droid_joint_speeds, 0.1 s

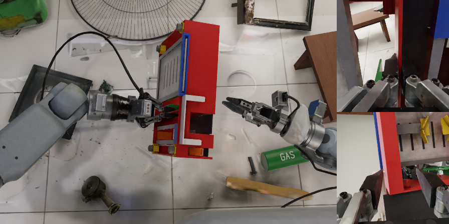R joints -55 41 -20 77 105 -28 -58, 397 -95 319, 37 92 12, 13 8 -99, 46. L joints 31 -42 35 -78 -32 -29 51, 382 22 267, -2 -96 -28, -98 8 -20, 3. Camera 105 62 1183, 30 -1 -96, -2 -100 0

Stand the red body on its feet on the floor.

[0.26, -0.06, -0.36, -0.05, 0.08, 0.10, -0.24, 0.54, 0.09, -0.03, -0.08, 0.02, -0.07, -0.07, -0.01, 1.00]
